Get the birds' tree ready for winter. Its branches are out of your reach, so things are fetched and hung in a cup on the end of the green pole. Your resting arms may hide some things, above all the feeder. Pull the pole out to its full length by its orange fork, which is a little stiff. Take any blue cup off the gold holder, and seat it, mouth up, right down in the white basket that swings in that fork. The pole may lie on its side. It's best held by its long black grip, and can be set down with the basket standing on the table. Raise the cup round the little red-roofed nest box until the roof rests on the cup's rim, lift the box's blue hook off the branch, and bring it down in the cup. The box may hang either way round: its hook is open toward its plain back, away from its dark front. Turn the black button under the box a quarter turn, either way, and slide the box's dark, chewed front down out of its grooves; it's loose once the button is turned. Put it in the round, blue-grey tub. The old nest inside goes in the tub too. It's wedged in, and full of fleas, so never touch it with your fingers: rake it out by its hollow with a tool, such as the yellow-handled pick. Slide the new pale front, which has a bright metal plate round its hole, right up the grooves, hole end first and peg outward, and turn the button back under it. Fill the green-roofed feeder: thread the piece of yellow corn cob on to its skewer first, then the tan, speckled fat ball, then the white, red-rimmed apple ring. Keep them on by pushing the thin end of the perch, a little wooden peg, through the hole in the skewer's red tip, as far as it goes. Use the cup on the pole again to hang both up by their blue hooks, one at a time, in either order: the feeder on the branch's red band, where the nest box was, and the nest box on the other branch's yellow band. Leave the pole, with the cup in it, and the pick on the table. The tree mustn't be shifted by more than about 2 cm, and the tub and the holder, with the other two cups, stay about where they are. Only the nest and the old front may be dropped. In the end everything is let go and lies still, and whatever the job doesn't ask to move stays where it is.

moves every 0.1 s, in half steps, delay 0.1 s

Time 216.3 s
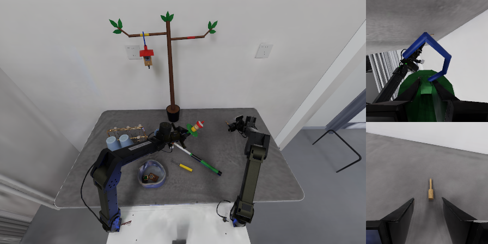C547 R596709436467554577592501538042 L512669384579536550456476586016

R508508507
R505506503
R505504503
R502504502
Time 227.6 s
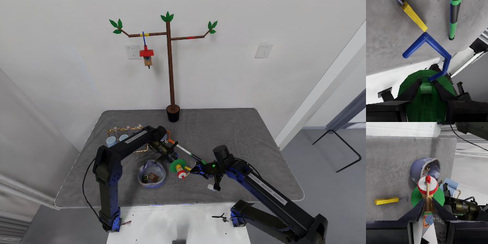C547 R511668321419558512441419498009 L494684342569564465572446543016

R495500497
R491504496
R489506496
R490508500
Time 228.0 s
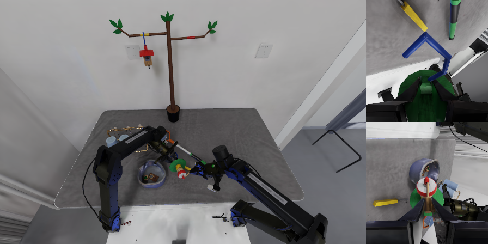C547 R510668321419558511442419498009 L494684342569564465572446543016

R494508501
R498506500
R502506500
R502508500
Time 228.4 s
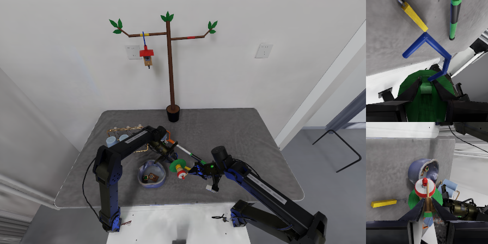C547 R509668321419557511442418498009 L494684342568564465573446543016

R502508500
R502508500
R502506500
R502506500
R502506500
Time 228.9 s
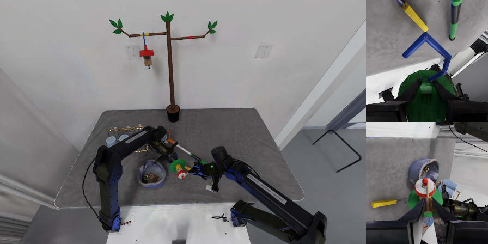C547 R509669321419557511442418498009 L493684342568564465573446542016

R502504500
R502504500
R502504500
hold
R507498503
R512494508
R514490507
R510484508
R501482504503494505492 L496504501
R492486500506494507492 L495506503503500505490
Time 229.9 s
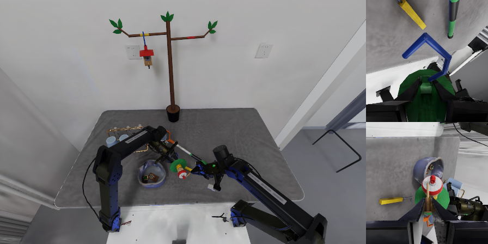C547 R512670322421560512439421501009 L494683341570562464571445544016

R489486498506496507492 L495506503503500505490
R492486500506496507492 L497504503
R493484504504498507492
R493484504503498505492
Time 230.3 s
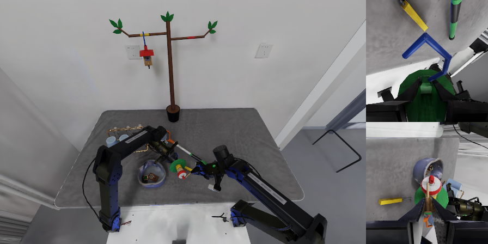C547 R512670321421560511440420499009 L494684341569563464572446543016

R493484504503498505492
R495484503503498505492
R495486503503498505492
R496490501
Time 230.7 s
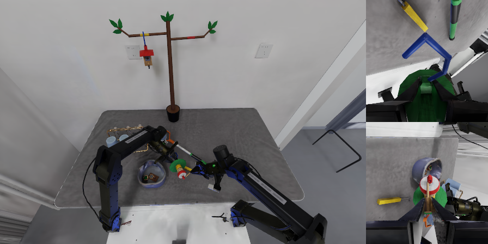C547 R512669322420559511440420499009 L494684342568564464573446543016

R498494500
hold
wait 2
R498502500
R498506498
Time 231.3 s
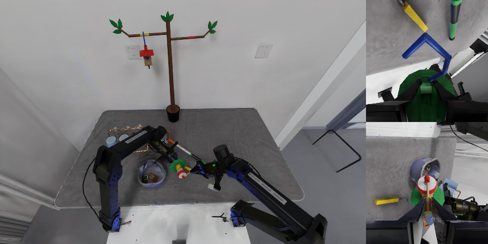C547 R511668322419558511442419498009 L494684342568564465573446543016

R498506498
R502506498
R502504500
R502506500
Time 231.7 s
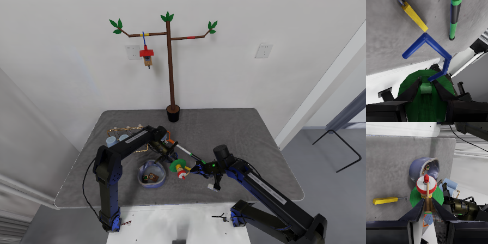C547 R511668322419557511442419497009 L494684342568564465573446543016

R502506498
R502506498
R502504500
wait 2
R502504498
R502506498
R500504498
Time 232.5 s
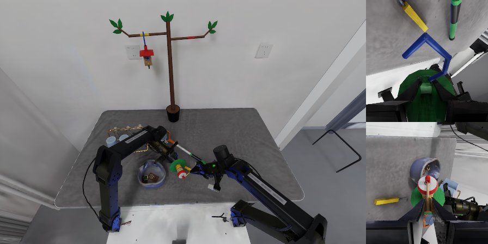C547 R511669322419558511442419498009 L494684342568564465573446543016

hold
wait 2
R498498500
R496496501
R496498501
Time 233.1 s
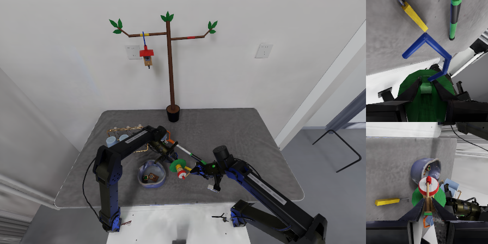C547 R511669321419558511441419498009 L494684342568564465573446543016

R496500499
R496500499
hold
hold
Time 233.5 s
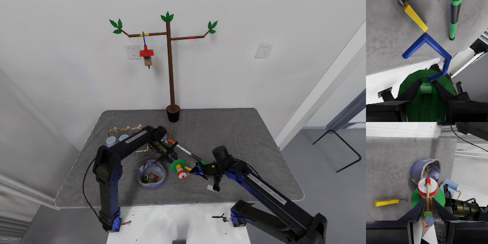C547 R511669321419558511442419498009 L494684342568564465573446543016

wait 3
R498502500
R496504499
R496504499
R496504499
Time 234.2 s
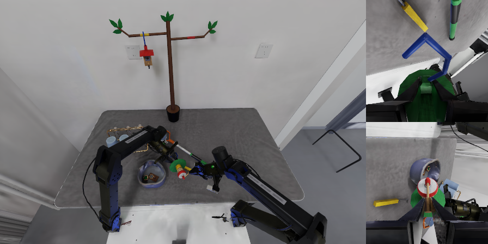C547 R510670321419558511442419498009 L494684342568564465573446543016

R496504499
R496504499
R498502498
hold
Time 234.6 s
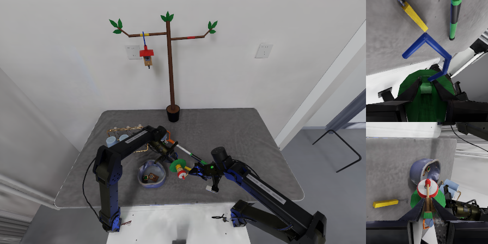C547 R509670321419558511442419498009 L494684342568564465573446543016

hold
hold
R493506495
R486510491
R483512489
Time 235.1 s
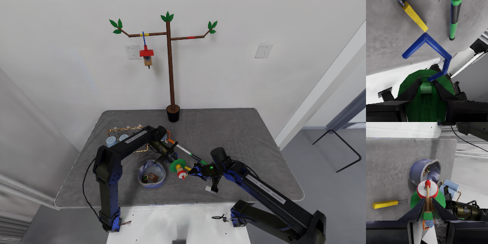C547 R508671320419558511442419497009 L494684342568564465573446543016

R486510491
R489508494
R489508494
R489508494
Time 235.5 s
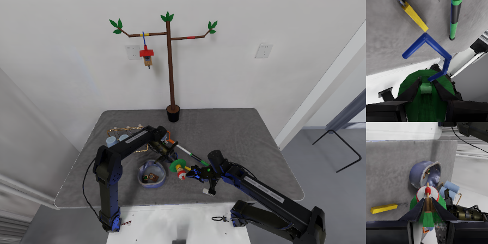C547 R506673318419558511441419497009 L494684341568564464573446543016

R489508494
R493506495
R496502499
hold
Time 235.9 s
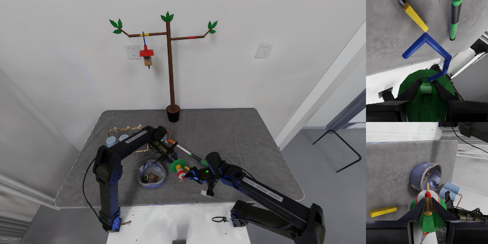C547 R504674318419558512441419498009 L493684342568564465573447543016

hold
hold
R498500498500498502526
R498500498500498502526
R500500498500498500520
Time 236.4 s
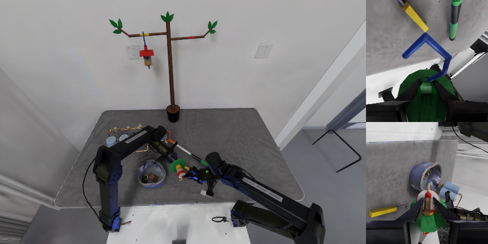C547 R504674318419558512442419498022 L494684342568564464573446543016

hold
hold
hold
hold
